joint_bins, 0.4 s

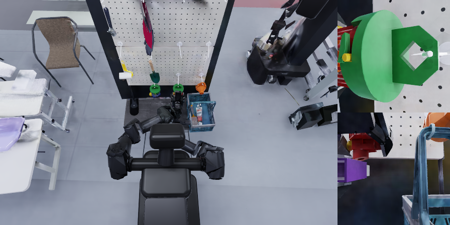R joints -22 -7 65 -74 -137 -60 35, 543 -61 215, 99 -7 12, 12 -1 -99, 30. L joints -48 5 -72 -70 61 6 56, 610 -81 264, 93 -6 -36, -6 -100 1, 74. Camera -184 -17 1480, 46 1 -89, 0 -100 0

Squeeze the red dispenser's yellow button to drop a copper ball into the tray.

126 127 131 127 122 126 131 0 128 130 128 130 127 127 124 254
